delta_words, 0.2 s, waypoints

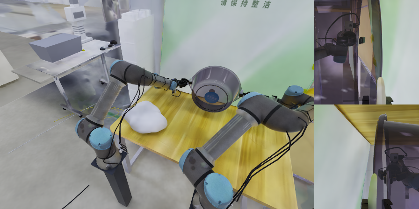R 628 675 916, -79 9 61, -61 2 -79, 20. L 276 670 1086, 92 -26 -28, 30 3 95, 20. Camera 886, 0 64 77, 100 1 0

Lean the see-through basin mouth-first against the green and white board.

R left 1 down 5 away 17 tipnear 8 cw 1 tipleft 4 close 19 L left 1 down 11 away 21 tipnear 8 cw 1 tipleft 4 close 20
